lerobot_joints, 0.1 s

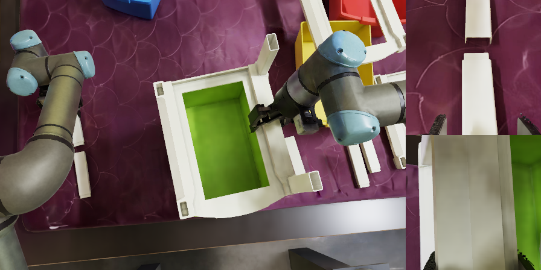R joints 93 -80 100 -98 -70 -3, 472 -98 375, -22 35 -91, -4 93 36, 67. L joints 93 -28 61 -94 -92 -2, 647 511 57, -50 -6 -86, -12 99 0, 65. Camera 299 76 1229, 19 -2 -98, -10 -99 0
{"right_j1.pos": 93.0, "right_j2.pos": -79.9, "right_j3.pos": 100.3, "right_j4.pos": -98.4, "right_j5.pos": -69.6, "right_j6.pos": -3.1, "right_grip.pos": 76, "left_j1.pos": 93.4, "left_j2.pos": -27.7, "left_j3.pos": 61.2, "left_j4.pos": -94.0, "left_j5.pos": -92.4, "left_j6.pos": -2.4, "left_grip.pos": 75}

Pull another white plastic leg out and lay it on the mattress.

{"right_j1.pos": 93.0, "right_j2.pos": -79.9, "right_j3.pos": 100.3, "right_j4.pos": -98.4, "right_j5.pos": -69.6, "right_j6.pos": -3.1, "right_grip.pos": 46, "left_j1.pos": 93.0, "left_j2.pos": -28.6, "left_j3.pos": 62.0, "left_j4.pos": -95.1, "left_j5.pos": -93.0, "left_j6.pos": -1.5, "left_grip.pos": 75}
